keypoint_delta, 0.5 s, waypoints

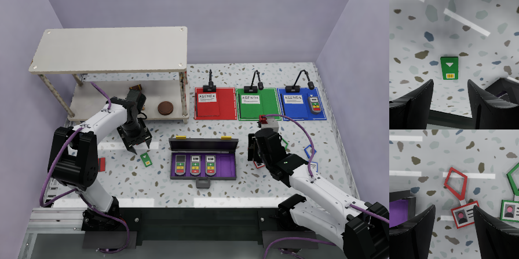R 217 888 416, -4 67 74, 100 2 3, 51. L -225 906 436, -3 100 6, 88 0 48, 50. Camera 964, -2 87 50, 100 2 0

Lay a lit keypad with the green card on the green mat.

R350522431503466530512467523 L500500500504500502496500498
